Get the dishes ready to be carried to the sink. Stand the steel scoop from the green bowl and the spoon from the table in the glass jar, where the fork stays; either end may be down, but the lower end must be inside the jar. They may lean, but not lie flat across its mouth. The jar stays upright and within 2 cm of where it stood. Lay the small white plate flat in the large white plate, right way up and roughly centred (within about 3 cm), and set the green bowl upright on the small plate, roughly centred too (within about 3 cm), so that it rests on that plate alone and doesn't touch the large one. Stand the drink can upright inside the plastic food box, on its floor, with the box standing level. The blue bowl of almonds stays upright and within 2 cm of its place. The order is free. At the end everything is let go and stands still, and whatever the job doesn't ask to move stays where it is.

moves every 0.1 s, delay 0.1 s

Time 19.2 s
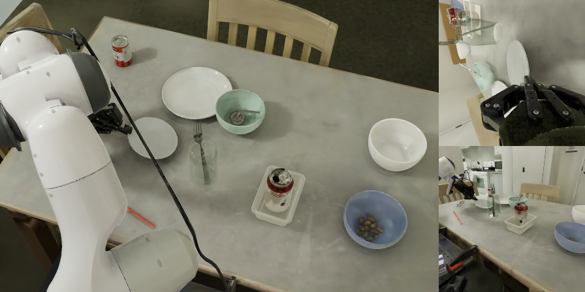C553 R444791480580560497440580506004e431669402

R501492498497500497497
R500493500498500498497
R499495501
R499497502
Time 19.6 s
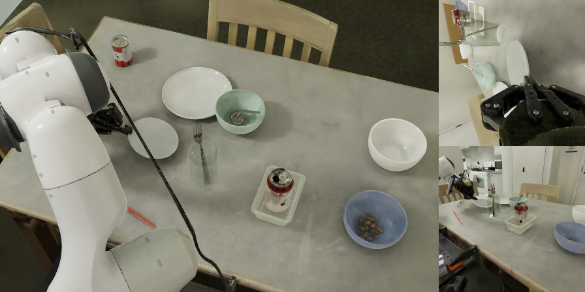C553 R444789479581559496442581504004e431669402

R499499502
hold
R499502501
R499502500
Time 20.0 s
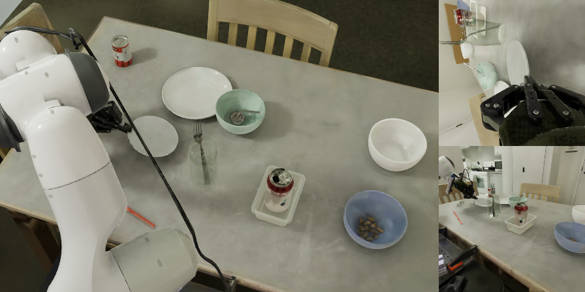C553 R444788480581558496442581503004e431669402

R500502500
R500502500
R500502501
R500502501
R500502501
R500502501
R503496505
R506490509
R514475521500498500497
R521462531499496500497
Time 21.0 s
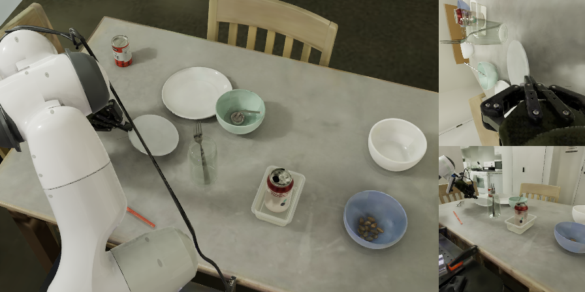C553 R445787481581558496442581504004e431669402

R531457543500493500497
R538456551500490500497
R544469558500487500497
R545485562501485501497
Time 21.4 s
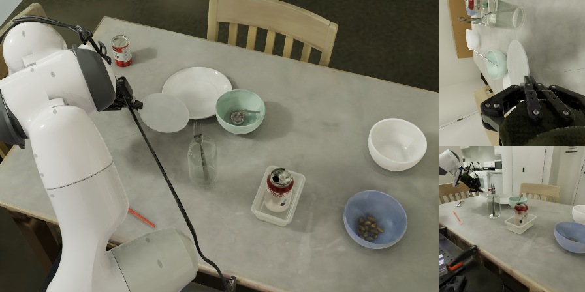C553 R453776493582557499443582500004e435668402

R544506563501484501497
R541522562501485501497
R533534555500487501497
R526541549500490500497
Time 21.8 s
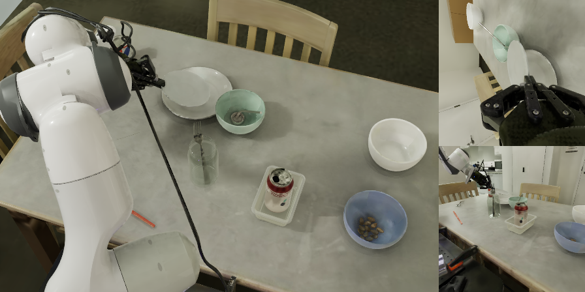C553 R467775509581558509442581493004e440669406

R517535539501492500497
R510527532501494500497
R503521523502495500497
R500518517502495501497
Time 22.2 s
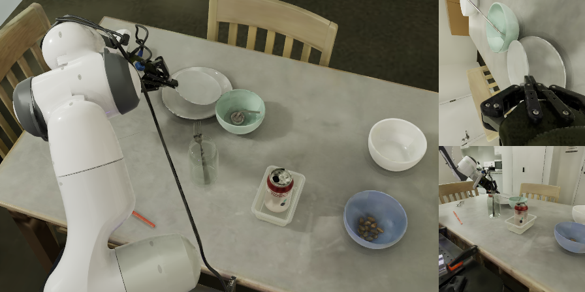C553 R473784518580558512443581489004e442678412

R499522513502496501497
R500526511502496501497
R501526510502497501497
R502525510502497501497
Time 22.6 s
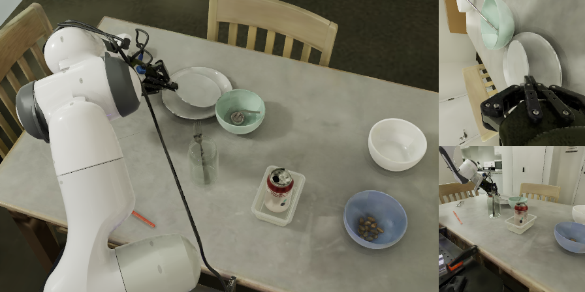C553 R473790519580558513443581488004e441682413

R502522510503498501497
R501521510503498501497
R501518510503498501497
R501518508503498501497
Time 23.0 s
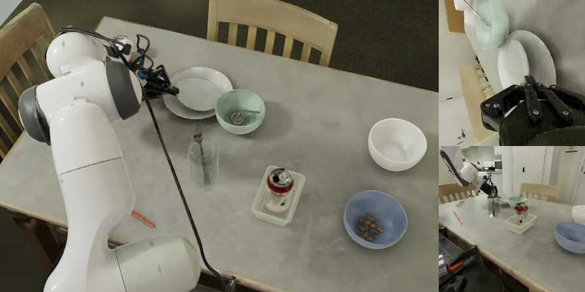C553 R473794520581558513444582487004e441686415

R501517507503498502497
R501515506503498502497
R500514505503498502497
R500513505503499502497
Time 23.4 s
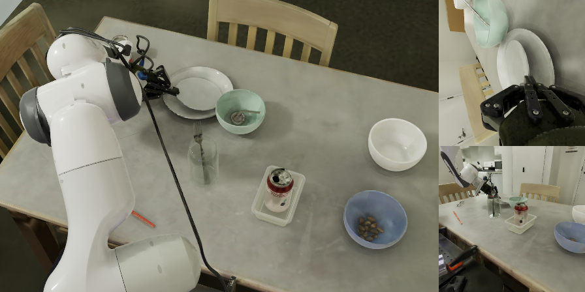C553 R473795520581557514444582487004e441687415

R500513505503499502517
R500513505503498502517
R500512504502498502515
R502506503501499501506
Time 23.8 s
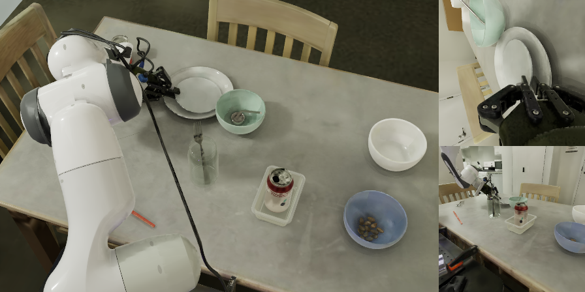C553 R473798521580558515444582488018e441688416

R501499502
hold
R498499500
R498499500
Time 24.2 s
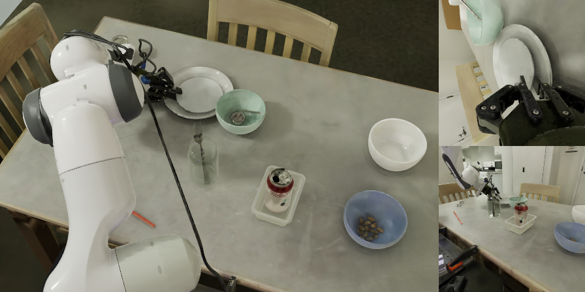C553 R474799522580558516443581488021e442689416

R498499499
R498499499
R499499499
R499499498
R500499498
R500499498
R500499498
R497498498
R494496497
R487491495
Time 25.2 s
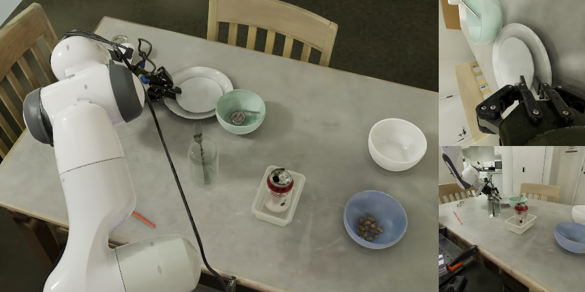C553 R473799522580558517443581488021e442689416

R481485494
R489473488494499503500
R500462483488497505500
R528460476478494510500
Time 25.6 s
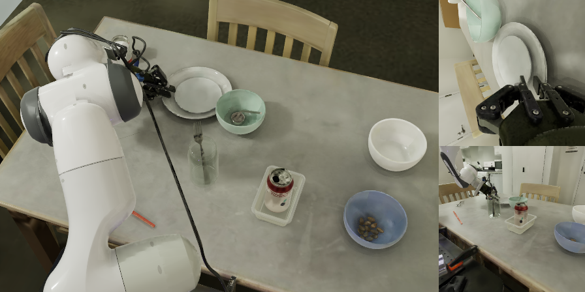C553 R469796522578560517442580486021e442687415

R554461469471492514500
R572467464466491517504
R577473462465490519500
R573479463465489520505
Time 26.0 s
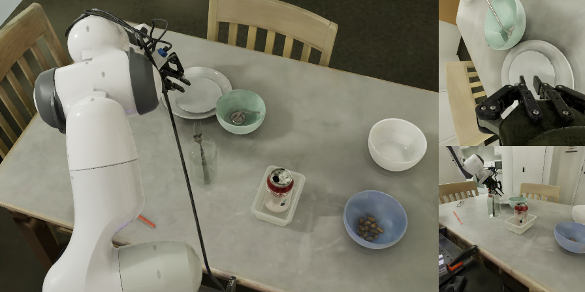C553 R483786517571571504436566462023e453676413

R567483464466488520500
R556487467469489518500
R548490471472490516500
R531496480479493512500
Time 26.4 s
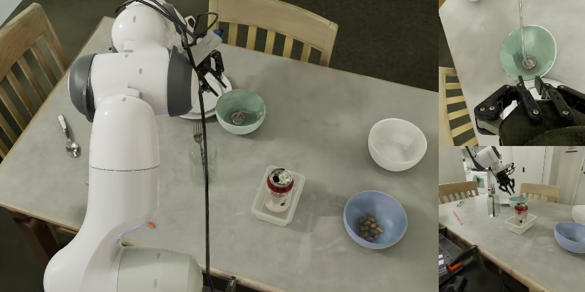C553 R506781508557581486432537437027e468671411

R519501487484495509500
R506504494490497506500
R499506498494499504500
R496506500496500503500
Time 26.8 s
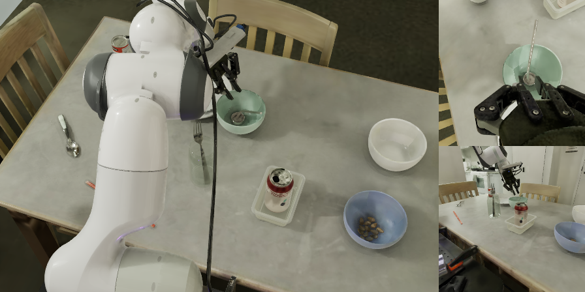C553 R514780503552582477433522429027e473672411

R497504500497500502500
R499502500
hold
hold
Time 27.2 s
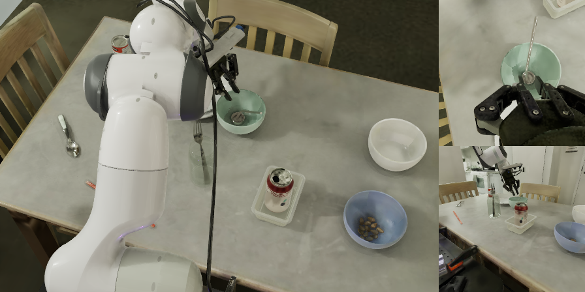C553 R513781503551582476433520428027e473673412

hold
hold
hold
hold
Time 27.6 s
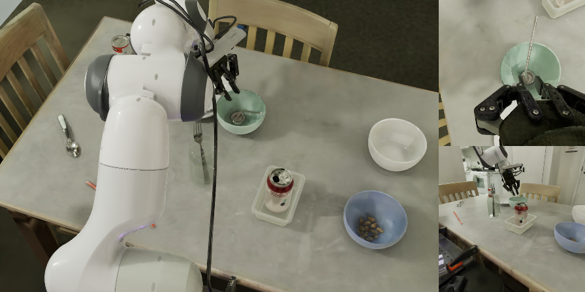C553 R513781504550583474433518428027e473674412

hold
hold
hold
hold
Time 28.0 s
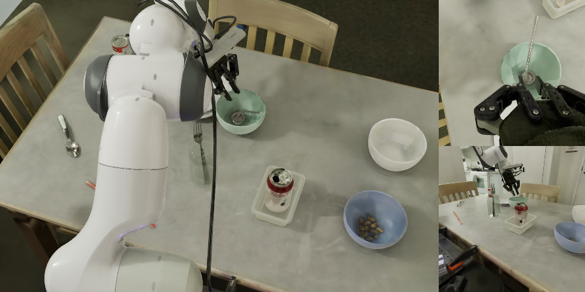C553 R513781504550583474433519428027e473674413

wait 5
R502507497
R505513494
R509523491
R513531489
R514534490
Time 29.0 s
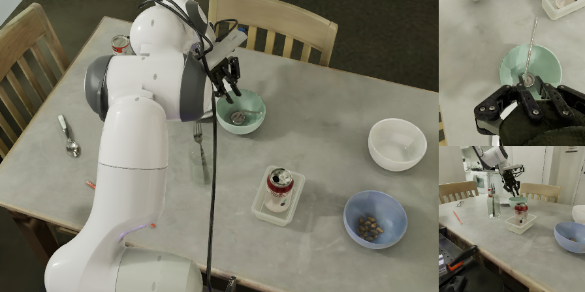C553 R514783502551582473433518428027e473675413

R515533492
R513526495503500500500
R510520498504500500500
R506513500504499500500
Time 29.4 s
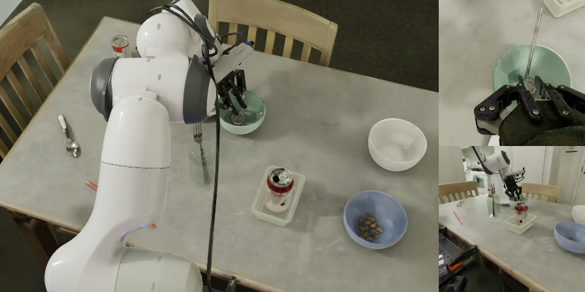C553 R518792499550582472432516428027e474677414

R503508502504499499500
R502505502503499499473
R502503502503499499473
R502503502503499499477
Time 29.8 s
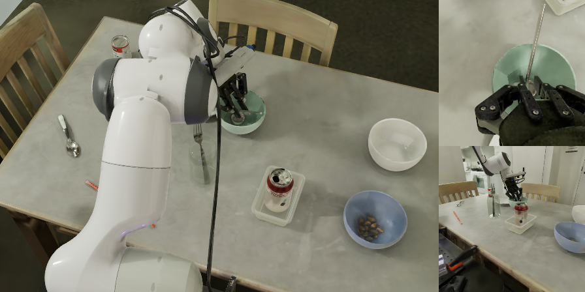C553 R519793498549582472432516429019e475678414

R502503502503499499486
R502503502503499499494
R501503500502499500495
R499495499501500501495
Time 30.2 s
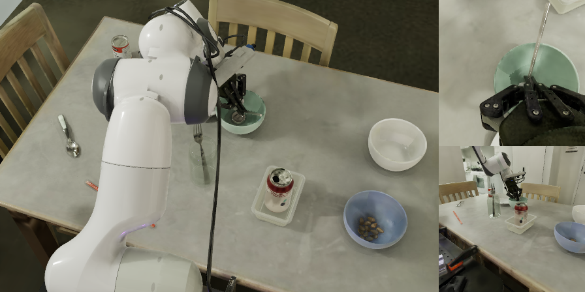C553 R520793499551582474433519428006e475677414

R498487499
R496467499
R495447500
R493440499
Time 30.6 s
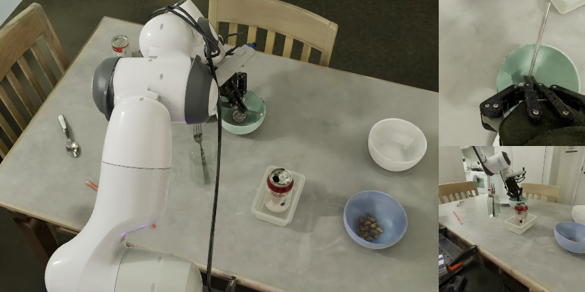C553 R520791500551583475433520429006e475676413

R493440495
R493458491497500501495
R493476489496500502495
R493489489496500502495
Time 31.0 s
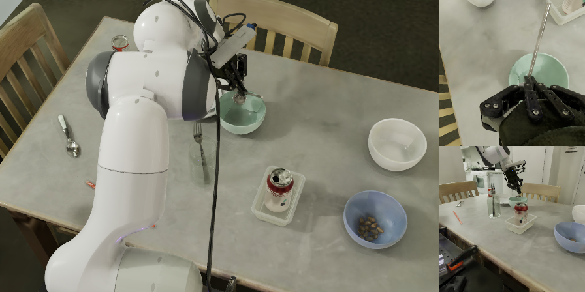C553 R520777502552583478433523429006e474669410

R494494490495500502495
R494494491496500502495
R495492493496500502495
R495492495497500502495
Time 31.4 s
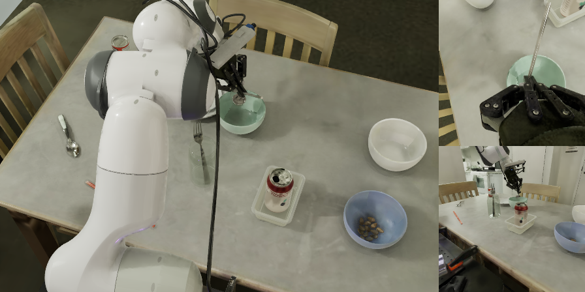C553 R519777501552582477433522429006e474668409

R496493496
R498495499
R499498500
hold
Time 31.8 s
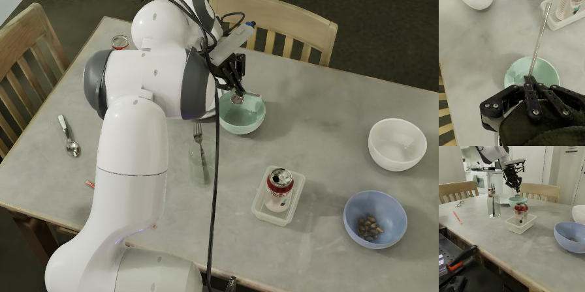C553 R518774499550583475433519428006e474667408

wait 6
R501502501
hold
R500498499503502498495
R500494498507503497495
R498483495516507493495
R497472492524510489495
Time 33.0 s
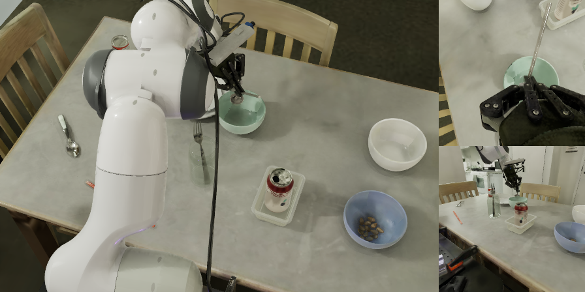C553 R518774499550583476431521430006e473666407

R496461487530512486495
R494454482533513485495
R493452478535513485495
R492453475536513485495
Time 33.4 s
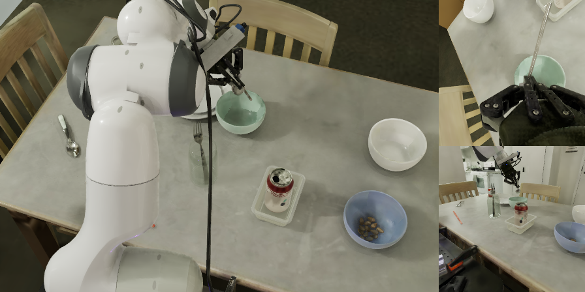C553 R518765500560580491428548449006e470656400

R491456474537513486495
R490458475537513486495
R489461475536512487495
R488462476536512487495
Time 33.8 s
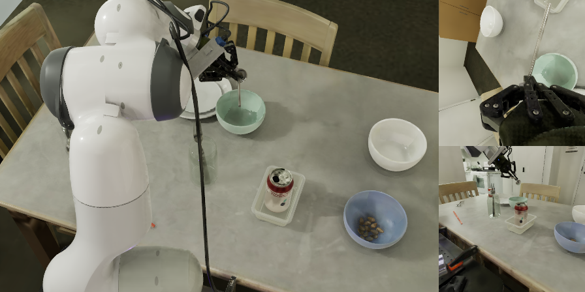C553 R516752495573568507434573481006e465646388

R488465476536512487495
R489465474536512486495
R489467472536513485495
R489468472536513485495
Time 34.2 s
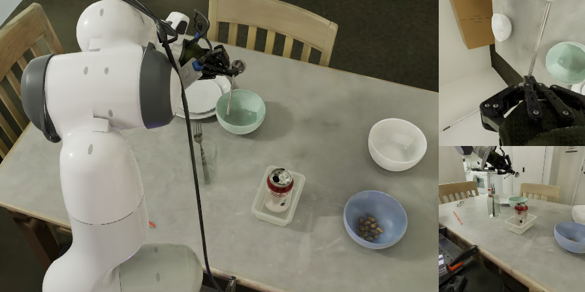C553 R513743489584552517445582517006e462640380

R487473470536513485495
R486476469536512485495
R484482467536512485495
R482487465535511484495
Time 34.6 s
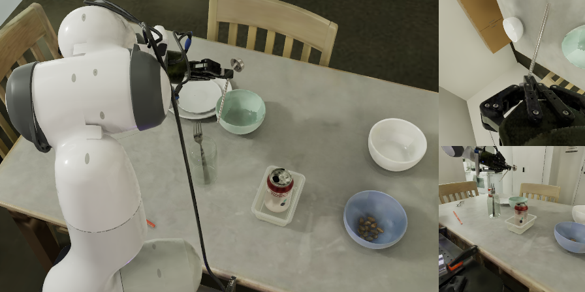C553 R510736480593532517464577553006e459639376

R481491465535511484495
R481495466535511483495
R481501468535511483495
R481505468535512484495
